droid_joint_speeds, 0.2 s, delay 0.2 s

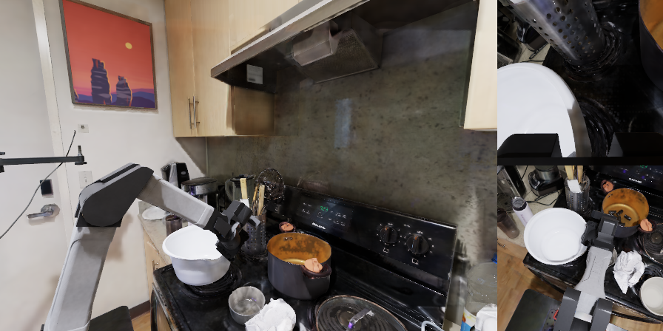R joints -4 108 70 -11 -30 5, 449 55 117, 60 45 -66, 20 -88 -43, 12. Camera 29 -444 530, 72 68 -14, 68 -73 -1

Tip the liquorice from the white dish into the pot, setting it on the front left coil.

[0.00, 0.00, 0.03, -0.02, 0.00, 0.01, 0.30]
